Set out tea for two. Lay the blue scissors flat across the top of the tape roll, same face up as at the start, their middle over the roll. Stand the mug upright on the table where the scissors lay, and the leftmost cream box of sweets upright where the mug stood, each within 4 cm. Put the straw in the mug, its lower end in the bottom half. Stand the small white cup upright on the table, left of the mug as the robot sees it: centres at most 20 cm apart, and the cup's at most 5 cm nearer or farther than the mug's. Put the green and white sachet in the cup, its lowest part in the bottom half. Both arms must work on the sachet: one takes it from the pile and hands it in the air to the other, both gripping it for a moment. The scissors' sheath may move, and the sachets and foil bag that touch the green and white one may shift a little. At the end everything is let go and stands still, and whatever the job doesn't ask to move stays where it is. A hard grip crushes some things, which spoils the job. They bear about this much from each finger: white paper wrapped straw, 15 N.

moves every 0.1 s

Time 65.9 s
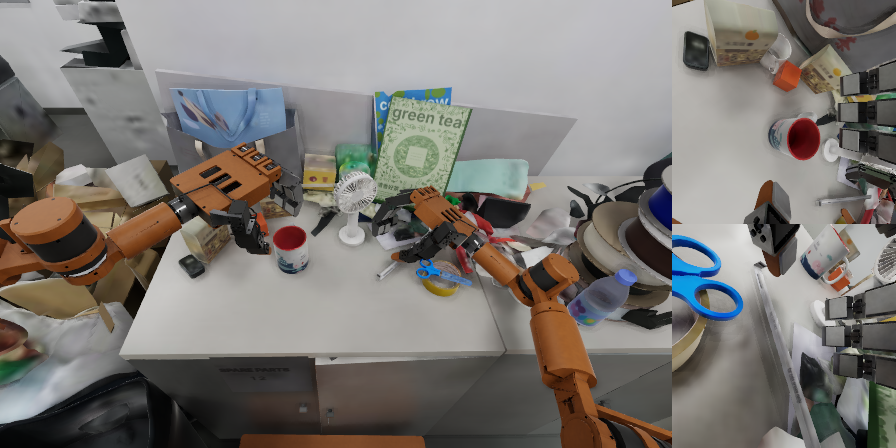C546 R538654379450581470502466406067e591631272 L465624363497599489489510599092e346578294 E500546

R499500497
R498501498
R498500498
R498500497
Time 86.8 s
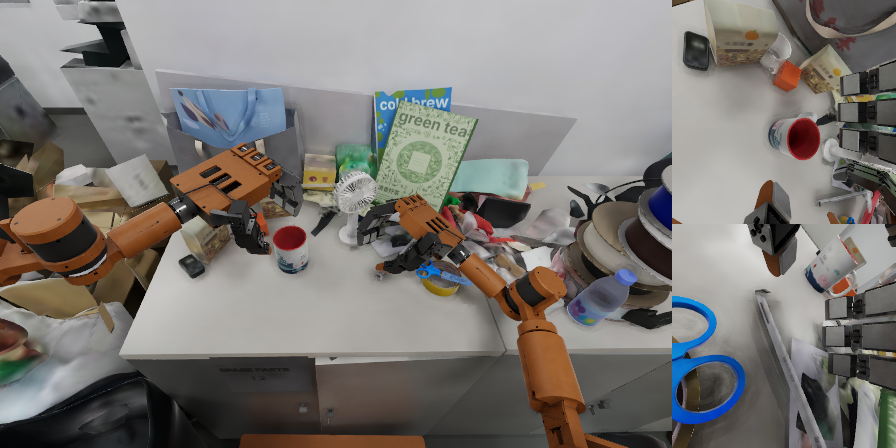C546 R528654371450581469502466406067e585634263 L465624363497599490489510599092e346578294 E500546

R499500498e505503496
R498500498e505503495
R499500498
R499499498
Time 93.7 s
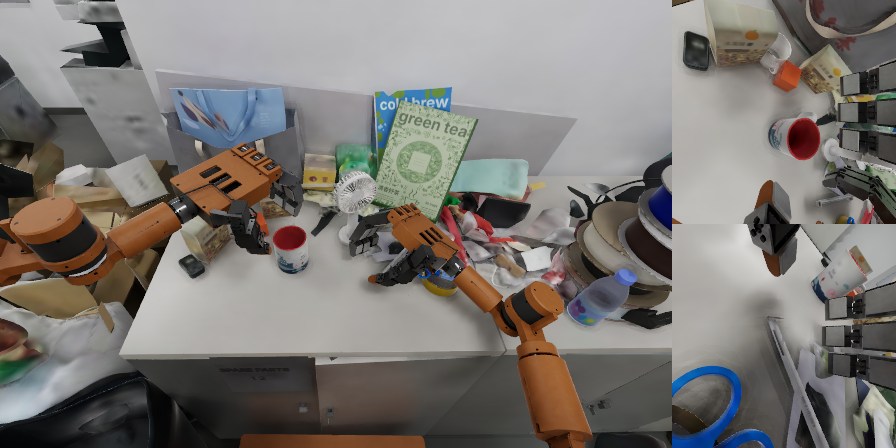C546 R523654363450581469502466406067e586637254 L465624363497599490489510599092e346578294 E500546

R498500498
R499499498
R499499498
R498500498
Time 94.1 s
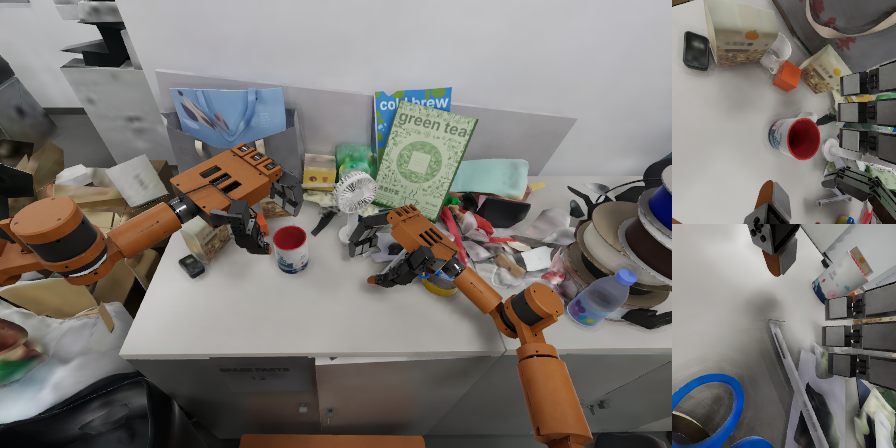C546 R523654362450581469502466406067e585637253 L465624363497599490489510599092e346578294 E500546

R498500498
R498500498
R498500499
R499500499e505502497
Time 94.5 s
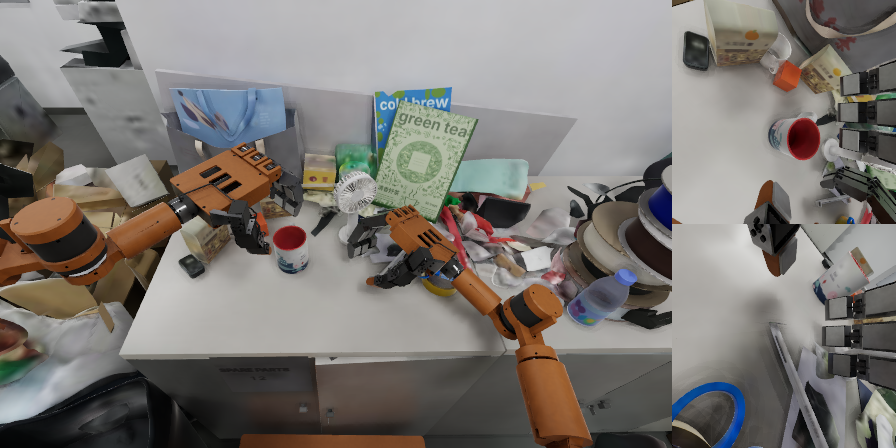C546 R522654361450581469502466406067e585637252 L465624363497599490489510599092e346578294 E500546

R499500498e506502496
R499500498
hold
hold
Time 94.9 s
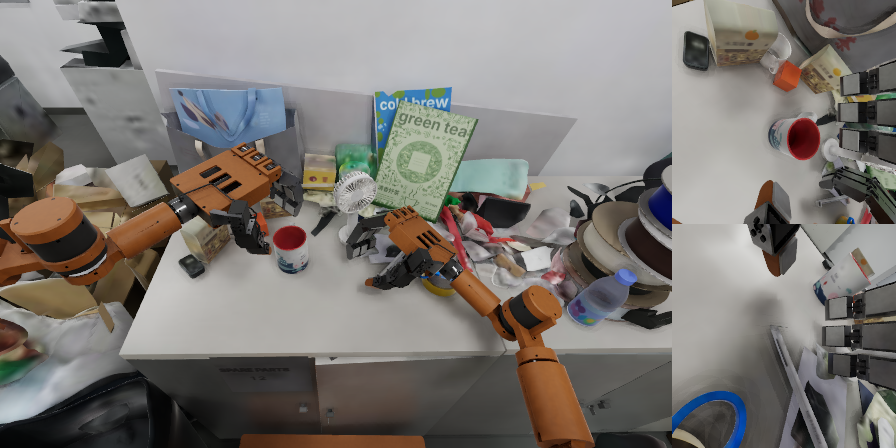C546 R522654361450581469503466406067e586638251 L465624363497599490489510599092e346578294 E500546

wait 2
R500497501
R501494502
R506495506
R510498509
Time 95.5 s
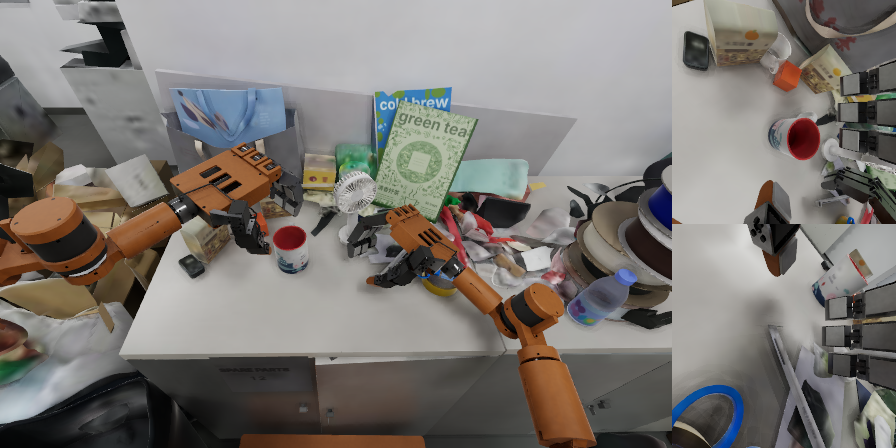C546 R523653362450581469503465406067e587638252 L465624363497599490489510599092e346578294 E500546

R508499507
R508501505
R510502505
R506501504
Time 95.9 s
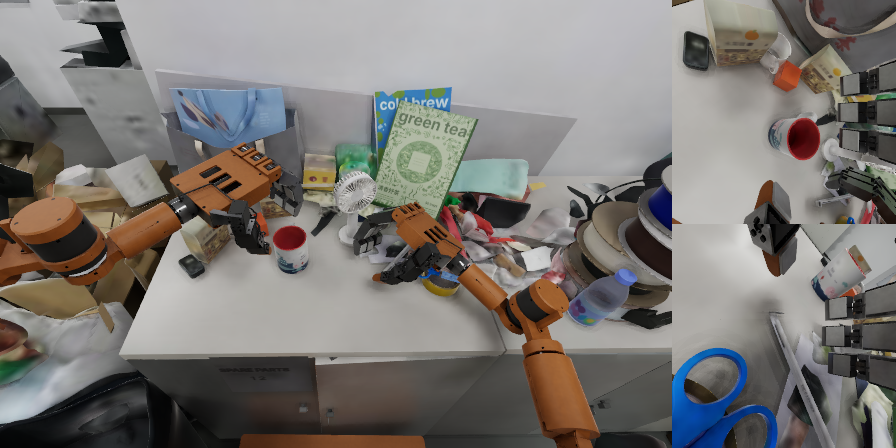C546 R526654364450581468503465406067e589637255 L465624363497599490489510599092e346578294 E500546

R502501502
R501502500
R499502499
R497502498
